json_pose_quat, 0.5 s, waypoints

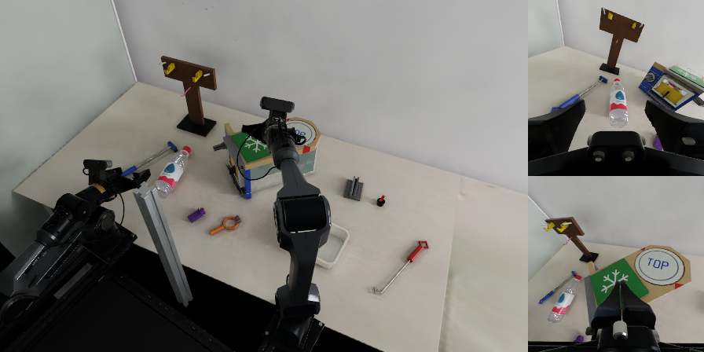R 403 -43 259, 67 45 -59, 39 -89 -23, 0. L 174 301 153, 94 1 -35, 11 -96 26, 100. Camera -352 -370 993, 60 27 -75, 41 -91 0
{"right": {"position": [0.403, -0.043, 0.259], "rotation": [0.194, -0.881, -0.134, -0.410], "gripper": 0.000}, "left": {"position": [0.174, 0.301, 0.153], "rotation": [0.076, 0.813, 0.121, 0.564], "gripper": 0.100}}

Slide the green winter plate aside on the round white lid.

{"right": {"position": [0.472, 0.045, 0.239], "rotation": [0.125, -0.885, -0.259, -0.367]}}
